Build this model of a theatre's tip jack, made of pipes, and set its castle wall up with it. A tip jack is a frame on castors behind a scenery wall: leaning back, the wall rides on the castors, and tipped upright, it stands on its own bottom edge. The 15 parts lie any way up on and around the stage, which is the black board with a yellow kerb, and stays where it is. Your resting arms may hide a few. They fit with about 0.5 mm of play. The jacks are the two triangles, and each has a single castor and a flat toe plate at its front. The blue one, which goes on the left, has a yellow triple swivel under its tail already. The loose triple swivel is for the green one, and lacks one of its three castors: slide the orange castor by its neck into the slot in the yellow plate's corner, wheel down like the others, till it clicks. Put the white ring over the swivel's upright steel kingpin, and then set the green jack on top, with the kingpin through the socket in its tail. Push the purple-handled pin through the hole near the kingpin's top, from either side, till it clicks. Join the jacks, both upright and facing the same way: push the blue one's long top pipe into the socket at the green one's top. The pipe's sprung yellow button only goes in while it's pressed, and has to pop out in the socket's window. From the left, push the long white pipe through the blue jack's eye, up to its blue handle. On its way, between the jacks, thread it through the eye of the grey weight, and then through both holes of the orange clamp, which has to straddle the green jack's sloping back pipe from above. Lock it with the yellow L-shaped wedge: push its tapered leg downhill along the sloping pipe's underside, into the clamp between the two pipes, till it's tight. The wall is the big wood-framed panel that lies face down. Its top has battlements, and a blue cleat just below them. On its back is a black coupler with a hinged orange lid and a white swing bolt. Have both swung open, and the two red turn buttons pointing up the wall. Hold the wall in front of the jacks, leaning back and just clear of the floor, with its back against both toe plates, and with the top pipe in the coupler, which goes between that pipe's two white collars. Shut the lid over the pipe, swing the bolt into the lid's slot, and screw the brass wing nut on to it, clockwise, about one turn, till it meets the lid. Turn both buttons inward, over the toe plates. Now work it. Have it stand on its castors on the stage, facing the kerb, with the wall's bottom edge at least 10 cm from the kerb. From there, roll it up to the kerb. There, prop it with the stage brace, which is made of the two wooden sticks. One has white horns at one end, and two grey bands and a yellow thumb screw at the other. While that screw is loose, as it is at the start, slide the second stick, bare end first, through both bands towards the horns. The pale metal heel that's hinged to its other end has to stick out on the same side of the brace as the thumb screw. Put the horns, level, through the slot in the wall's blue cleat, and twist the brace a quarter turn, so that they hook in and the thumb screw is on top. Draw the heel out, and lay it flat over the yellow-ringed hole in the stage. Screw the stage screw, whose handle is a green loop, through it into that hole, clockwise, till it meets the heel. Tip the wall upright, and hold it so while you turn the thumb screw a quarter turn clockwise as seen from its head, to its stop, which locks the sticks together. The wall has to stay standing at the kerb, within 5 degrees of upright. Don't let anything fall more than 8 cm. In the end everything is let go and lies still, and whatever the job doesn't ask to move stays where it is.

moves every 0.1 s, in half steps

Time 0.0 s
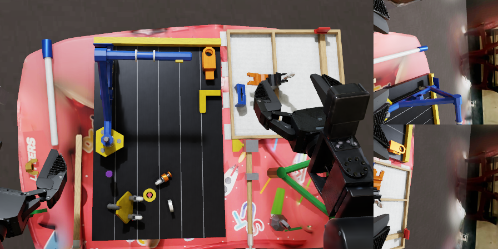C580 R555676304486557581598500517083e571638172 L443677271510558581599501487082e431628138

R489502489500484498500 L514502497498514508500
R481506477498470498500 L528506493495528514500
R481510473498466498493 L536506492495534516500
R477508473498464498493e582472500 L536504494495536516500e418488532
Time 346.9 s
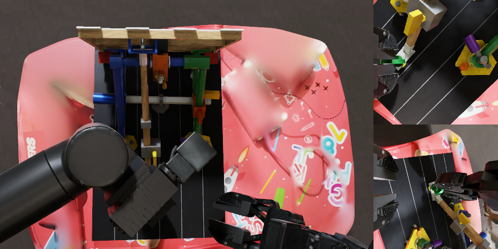C580 R525698238428567517523500597022e624600186 L494703246501600499571499429007e429621224

L500504500499528512494
L500502502498536508494e530466545
L498502502500538504494e514464541
L496502500502538502494
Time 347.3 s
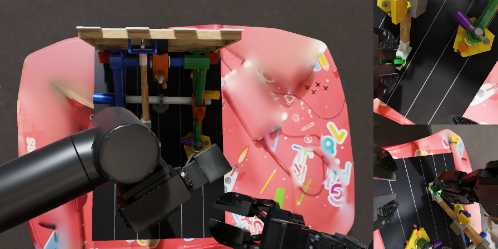C580 R525698238428567517523500597022e624600186 L494703246496600499551501414007e434616231

L498502500502538500494
L498502500502538500494
L498502502502538502494e504458536
L498502502502538502494e502446544
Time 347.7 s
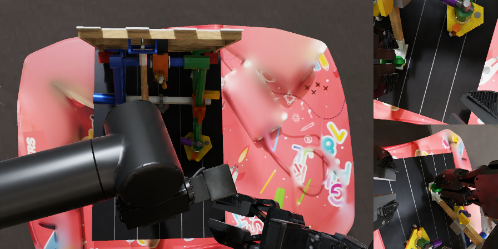C580 R525698238428567517523500597022e624600186 L494703246497600499526500403007e435610236

L498502502502540500494
L498502502502540500494
L498502502502540500494
L498502502502562502494e520416545
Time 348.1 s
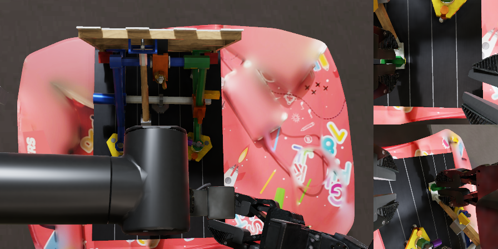C580 R525698238428567517523500597022e624600186 L494703246497600500495500400007e436598243

L498502502500582502494e528398547
L496502502500592502493
L496500502500592500493
L496500502500592500494e517436515
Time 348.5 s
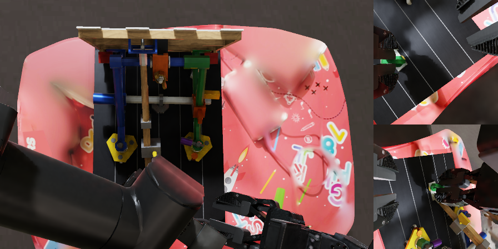C580 R525698238428567517523500597022e624600186 L494703246497600501436498423007e442579250

L498500502498592502494e510456507
L498502502502566496494
L498504502506542492494
L498502502504558494494
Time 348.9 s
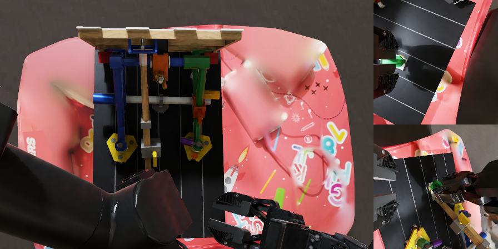C580 R525698238428567517523500597022e624600186 L494703246500600502408501462007e443573252

L500502502502580500494e498482502
L500502502502588502494e498490500
L500502500500586502494
L500500502500588502494
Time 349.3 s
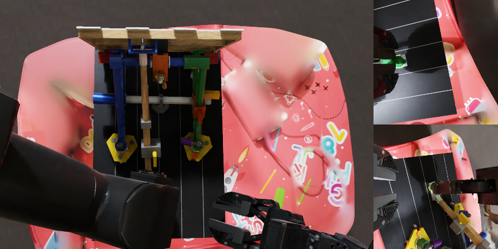C580 R525698238428567517523500597022e624600186 L494704246501600503403500525007e445569252

L500500502500590502494e500506500
L500502500498564498494e484514499
L500502498494538492494
L500502498496536494493
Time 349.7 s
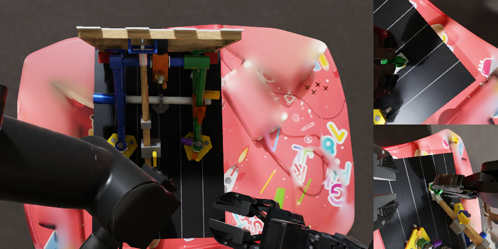C580 R525698238428567517523500597022e624600186 L494704247504600500423503564008e444569252

L498502500502540500493e496510500
L498502500502536502492e488520499
L500502498498526500491
L500502498498512500508
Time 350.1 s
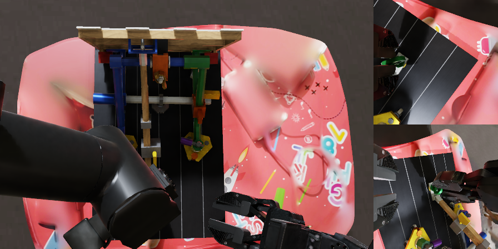C580 R525698238428567517523500597022e624600186 L494704247504600499439503579011e444571252

L498502500500504500508e492508498
L498502498500502500506e490508499
hold
hold
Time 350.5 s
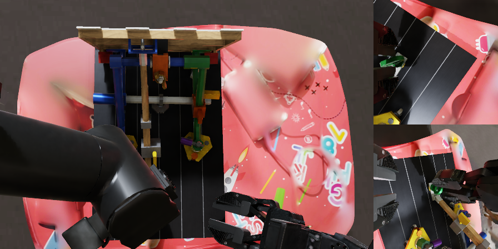C580 R525698238428567517523500597022e624600186 L494704246504600499440503580017e443571252

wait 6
R488476539506510506496 L500472502506494498500
R476450577513520513500 L500444502512490493500
R472444581515520515492 L504454504514488491500e428502494
R477454567513516511494 L504476504516486491500e429530488
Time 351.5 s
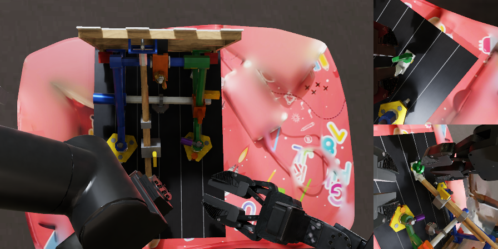C580 R521690251426559531535495594017e623601186 L494696248507599509434498575017e434570251

R479458559513516511500 L506490494515484489500
R486470539508510508500 L506494492510490494500
R488474537506510508495 L502494494508492496500
R485466551508514510495 L502490502514488493500e461530486
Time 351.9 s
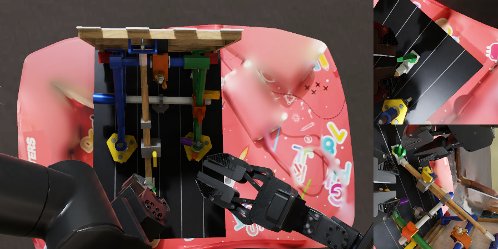C580 R518683261425552541544492590012e621604186 L494694248510598520428494569017e427574249

R481458561510516509500 L502490498516484491500e457538482
R488472541508510506500 L504496494508490494500
R486472539508510508500 L504496496510492494500
R485466551510514509500 L502492504516486493500
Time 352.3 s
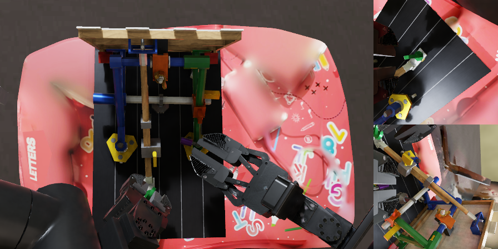C580 R515678269427546550551489585009e619607187 L495693250513595529423491563017e421579247

R483460561511516511500 L500494494514486493500
R490474539506510508500e484522495 L502496494508492494500
R490474539508510506492e482524495 L500496496510490494505
R487470551508514508492 L500494504516486493505
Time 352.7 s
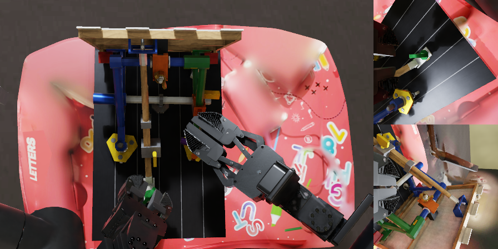C580 R512671278429538559559487580004e616612186 L495691250514591540417489555018e418583245

R483462561511516511500 L502496496514486493500
R492476540506510506500 L500498496508492496500
R492476538506510506500 L502498496510492494500
R489468555510514509500 L500492504516486493500
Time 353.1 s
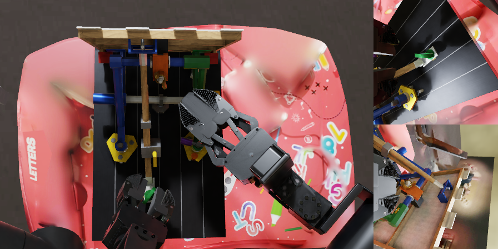C580 R509664289433529568568487572000e610617188 L495689252514585551412488545021e418590242

R483460563513516511500 L500496496514486493500
R492476540506510506500 L502498496508492496500
R494484544504508504500 L502500498510492496500e499530484
R497490556504510504500 L504494506514488493500e501536482
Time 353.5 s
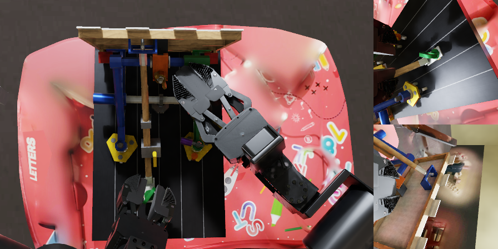C580 R506659300437522575574487566000e604622191 L495688252513579560408487537021e418596240

R495486554506508506500 L502498500512488493500
R498490544506508504500 L502498502510490494500
R499494530502506502500 L504500498506496496500
R503498514 L504496502514490493500
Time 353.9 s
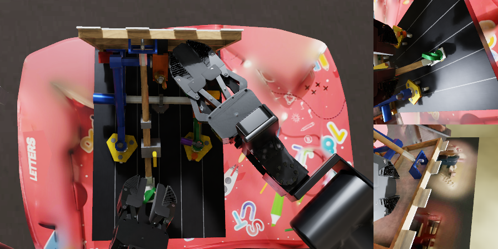C580 R505657307440518578577487562000e599625194 L495687253512573568405488529021e418602237

R504500506 L504490510523480489500
Re496504494 L506494502523478489500
Re496504494 L508494504523478489500
L510492505523480487500e514562451
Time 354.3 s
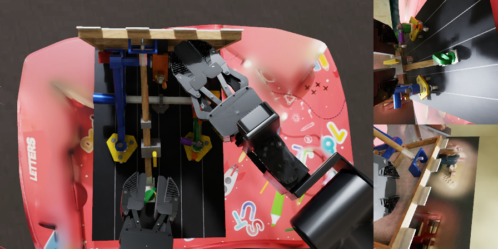C580 R505657308440518578577487562000e599626194 L496684256505558581401493512021e423612231

L508492506523480487500e507562444
L498500502514484493500
L502498502514486491500
L506488508521482489500e513548447
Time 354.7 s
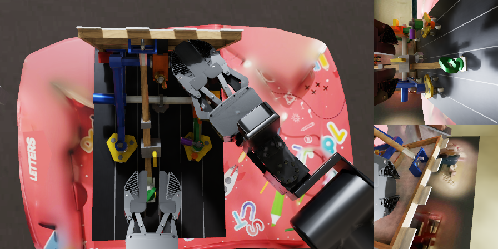C580 R506657307440518578577487562000e599626194 L496682258498545589400499499021e425620223

L508496504516486493500e505544444
L500504496504492498500
hold
hold
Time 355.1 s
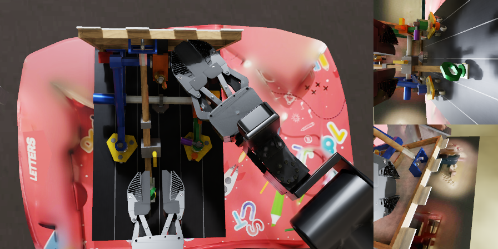C580 R506657307440518578577487562000e599626194 L497682258495541591400501494021e426625217

hold
R498498504502500500500
R499496510504500500500
R501496518498500498500 L498498506498500500500e481508479
R501498522492500498500 L499494512e473508473
